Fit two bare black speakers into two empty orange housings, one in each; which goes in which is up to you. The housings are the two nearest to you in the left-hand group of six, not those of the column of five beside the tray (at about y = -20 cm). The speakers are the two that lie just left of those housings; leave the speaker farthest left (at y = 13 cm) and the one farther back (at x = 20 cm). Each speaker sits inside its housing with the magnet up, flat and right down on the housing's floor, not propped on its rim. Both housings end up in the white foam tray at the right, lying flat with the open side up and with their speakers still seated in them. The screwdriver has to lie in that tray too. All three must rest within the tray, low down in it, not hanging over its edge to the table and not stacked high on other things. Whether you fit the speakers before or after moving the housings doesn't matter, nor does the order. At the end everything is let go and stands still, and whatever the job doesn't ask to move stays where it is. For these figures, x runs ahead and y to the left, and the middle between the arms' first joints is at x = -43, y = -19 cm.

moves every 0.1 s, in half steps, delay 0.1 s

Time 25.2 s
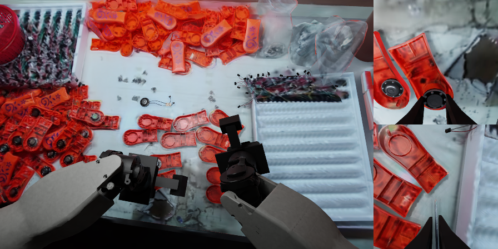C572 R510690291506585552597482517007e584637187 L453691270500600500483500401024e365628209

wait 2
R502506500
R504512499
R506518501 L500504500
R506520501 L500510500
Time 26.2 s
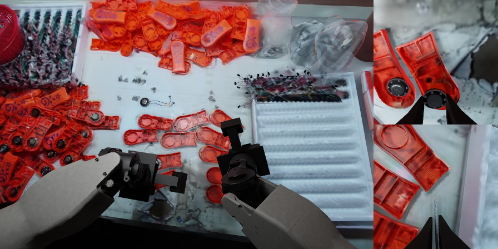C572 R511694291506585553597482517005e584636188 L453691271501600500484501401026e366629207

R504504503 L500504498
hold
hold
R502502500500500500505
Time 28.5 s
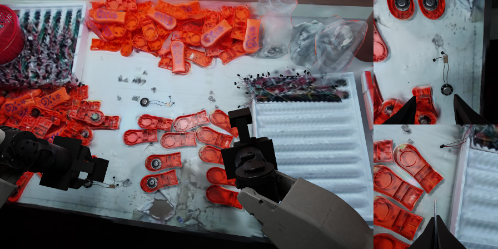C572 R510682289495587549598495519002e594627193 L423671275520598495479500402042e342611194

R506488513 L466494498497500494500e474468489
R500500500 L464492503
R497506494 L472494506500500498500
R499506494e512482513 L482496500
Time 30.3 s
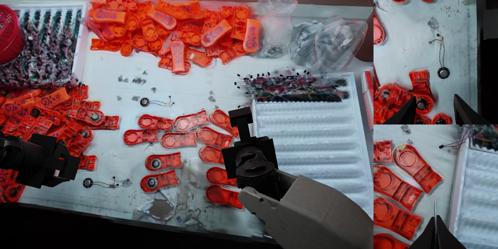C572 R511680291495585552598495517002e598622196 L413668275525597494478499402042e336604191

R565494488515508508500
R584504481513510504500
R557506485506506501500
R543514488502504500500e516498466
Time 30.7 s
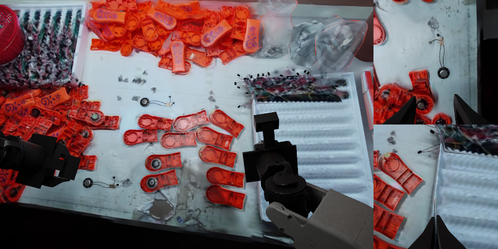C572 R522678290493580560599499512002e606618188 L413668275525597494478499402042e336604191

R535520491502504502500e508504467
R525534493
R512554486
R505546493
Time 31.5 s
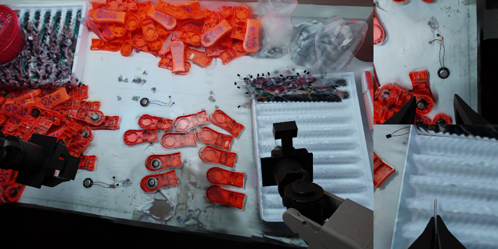C572 R529686289495578562600499509002e608619182 L413668275525597494478499402042e336604191

R493512493498500500516
R495506495498500500510
R496502497
R496502499
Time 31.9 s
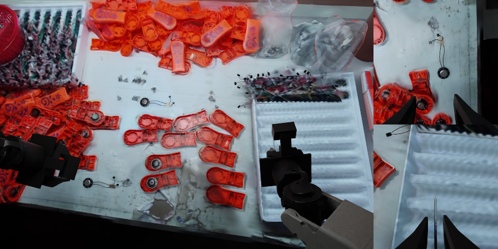C572 R529687289495578562600500509017e607620181 L413668275525597494478499402042e336604191

R496504497
R496502499
hold
R498482500
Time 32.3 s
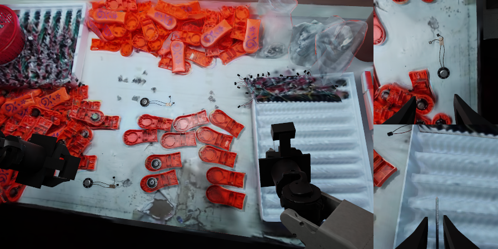C572 R528687289494578562600500509017e607620181 L413668275525597494478499402042e336604191

R500462500
R500456502510500501500
R502462504518500502500
R508472503526500501500e510502464
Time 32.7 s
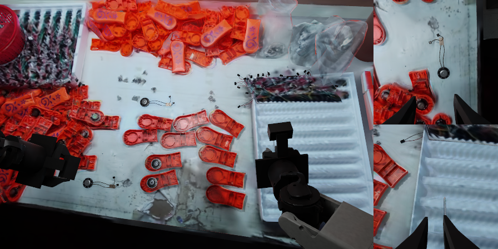C572 R527680289493575566600500510017e608620180 L413668275525597494478499402042e336604191

R508478499531500502500e507506457
R503486490531500502500
R500486488531500502500
R505490495518500502500
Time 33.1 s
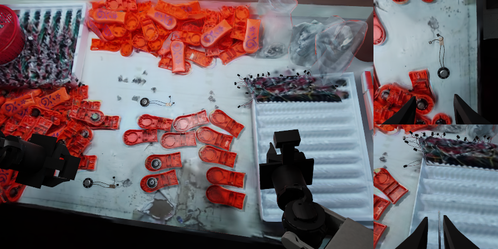C572 R527676290493560580600500509017e609621175 L413668275525597494478499402042e336604191

R506498497
R506500497
R504498499
R504498499
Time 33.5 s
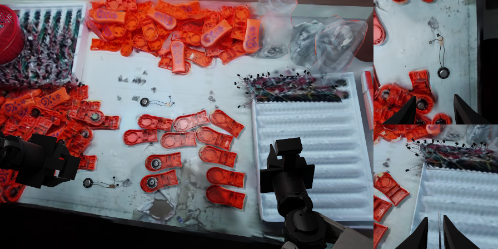C572 R527676289492556583600500509017e609620173 L413668275525597494478499402042e336604191

hold
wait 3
Re488518481
Re473536461
R498506496e461548449
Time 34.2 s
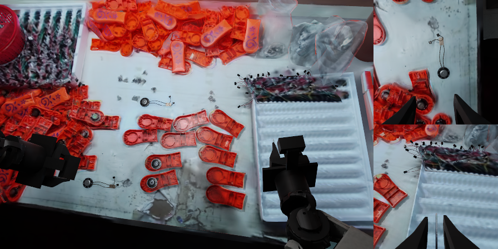C572 R530673291493555583600499509017e609621171 L413668275525597494478499402042e336604191

R484520482e455552447
R491512489e450552444
R508498503e448550442
R513496504e442550441
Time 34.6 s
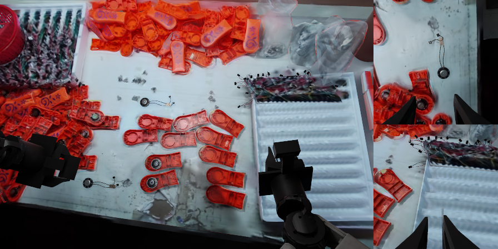C572 R527676288491556582599500511017e602629163 L413668275525597494478499402042e336604191

R508502497e438552439
R505510491e431552436
R507510493e428548439
R510504497e424546443
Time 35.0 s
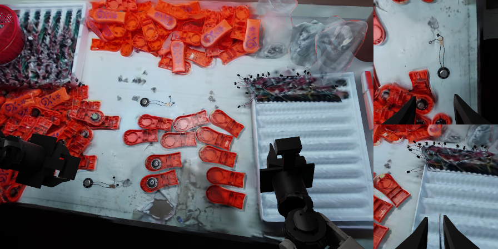C572 R527675289491556583599500511017e593637156 L413668275525597494478499402042e336604191

R516500500e423542447
R512502498e421540450
R510506497e415540450
R507508495e413538453
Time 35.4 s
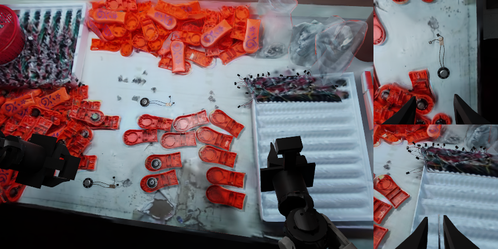C572 R527674290491555583599500511017e582643149 L413668275525597494478499402042e336604191

R510504497e410534457
R510504499
R510504497
R510502499
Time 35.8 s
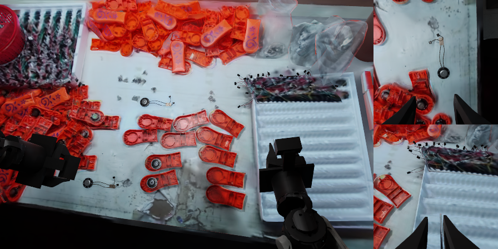C572 R526675289491555583600501510017e571648143 L413668275525597494478499402042e336604191

R512500500
R506500501
hold
hold
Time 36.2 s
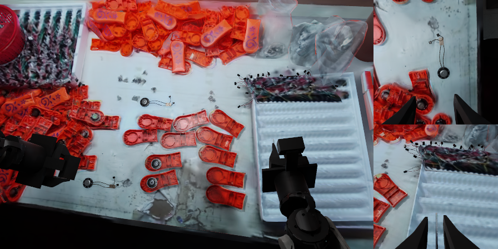C572 R528675289492556583600500510017e570648142 L413668275525597494478499402042e336604191

hold
R504500501
hold
hold
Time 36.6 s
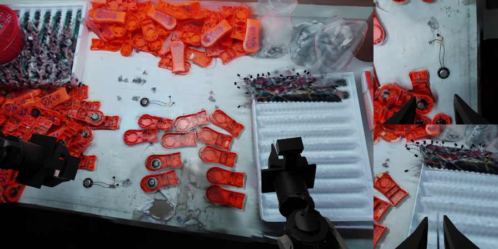C572 R528675289492556583600499510017e569648142 L413668275525597494478499402042e336604191

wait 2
R483500496504486501500
R466502490508472503500
R466504488510464503500
R474506489510464501500
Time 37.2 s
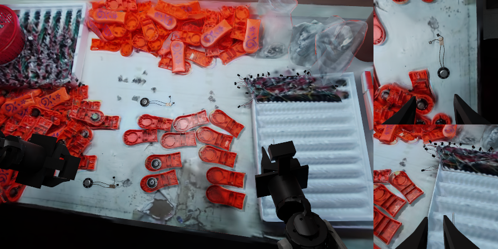C572 R521676287479553582597503523017e573647142 L413668275525597494478499402042e336604191

R475500493512466500500
R471498494512466500500
R466502490510466501500
R469502492510466501500
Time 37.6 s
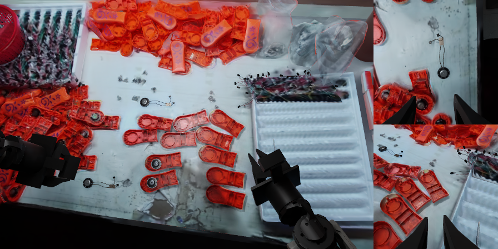C572 R514676285457546578588502547017e584642145 L413668275525597494478499402042e336604191

R469500494510466501500
R469500494508466501500
R463498493504464499500
R454498490502464500500
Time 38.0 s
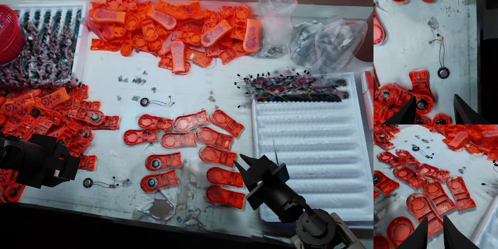C572 R504678281435542564571501571017e589639152 L413668275525597494478499402042e336604191

R455494492504464499500
R453494492504464499500
R455496494502464498500
R453494496502464498500
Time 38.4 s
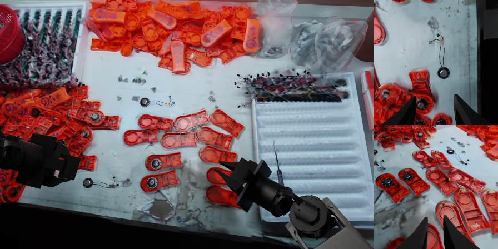C572 R493678277421541544549501587017e591638161 L413668275525597494478499402042e336604191

R451492496504466499500
R449492494504466501500
R444494491502464500500
R447496493501464496500
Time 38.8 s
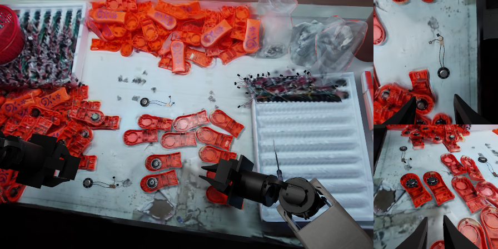C572 R484678275413542526528501596017e590638170 L413668275525597494478499402042e336604191

R451494498502468488500
R454494500504472481500
R453496496503472477500
R453494496503472477500
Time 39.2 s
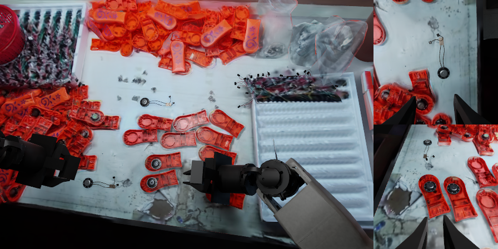C572 R475680272414551505506499600017e586637182 L413668275525597494478499402042e336604191

R455498498503472475500
R460500499505474477500
R474494505504484487500
R485504506502484488500
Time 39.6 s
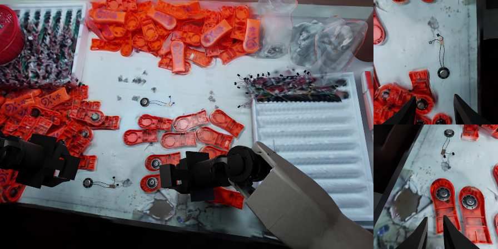C572 R466680270423564491487498599017e582635195 L413668275525597494478499402042e336604191

R492520501502482484500
R494526499500484484500
R493510507501492494500
R495506507
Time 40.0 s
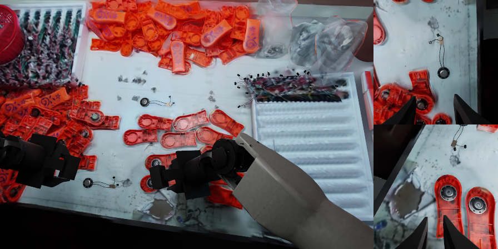C572 R465684269431571483476500597017e579633201 L413668275525597494478499402042e336604191

R500514502
R502520500
R500518498
R498514496
